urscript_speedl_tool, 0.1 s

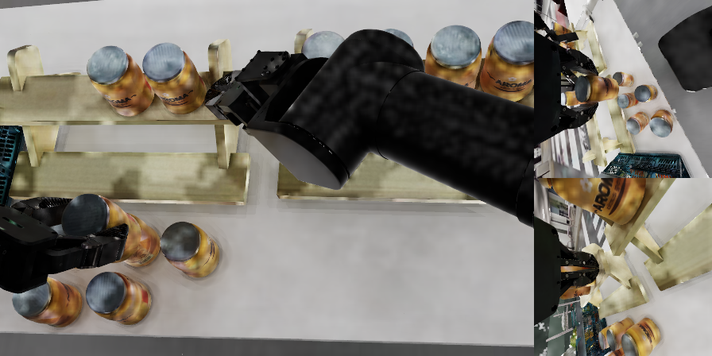R -200 701 403, -56 69 46, -63 0 -78, 0. L -323 629 207, 23 87 44, -89 0 46, 65. Camera 853, -18 92 36, 98 19 0

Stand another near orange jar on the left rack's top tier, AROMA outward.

speedl(in_tool([-0.006, -0.005, -0.002, 0.00, 0.00, 0.00]), a=5) # right
rq_move(255) # right
speedl(in_tool([-0.081, 0.160, -0.018, 0.03, 0.05, 0.18]), a=5) # left
rq_move(117) # left
